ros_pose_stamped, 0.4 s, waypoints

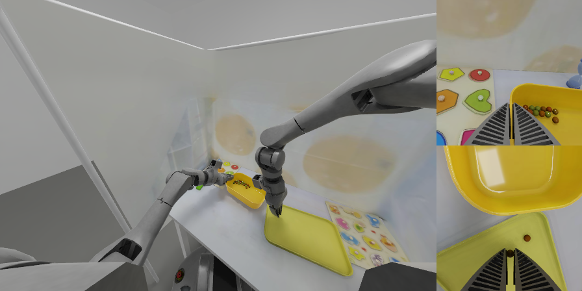R 242 -259 36, 0 -31 -95, 67 -71 23, 10. L 479 -62 53, 57 -66 -49, -68 -71 17, 4. Base. Camera -126 24 592, 89 0 -46, 0 -100 0
right_pose: {position: {x: 0.2424, y: -0.2594, z: 0.0360}, orientation: {x: 0.923, y: 0.352, z: -0.055, w: 0.147}}
right_gripper: {position: 0.0104}
left_pose: {position: {x: 0.4788, y: -0.0624, z: 0.0533}, orientation: {x: 0.816, y: -0.281, z: 0.438, w: 0.253}}
left_gripper: {position: 0.0038}
base: {forward: 0.0000, left: 0.0000, turn_left: 0.000}

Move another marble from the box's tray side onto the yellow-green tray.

right_pose: {position: {x: 0.2417, y: -0.2596, z: 0.0281}, orientation: {x: 0.923, y: 0.352, z: -0.055, w: 0.147}}
right_gripper: {position: 0.0062}
left_pose: {position: {x: 0.4789, y: -0.0621, z: 0.0535}, orientation: {x: 0.816, y: -0.280, z: 0.438, w: 0.253}}
left_gripper: {position: 0.0000}
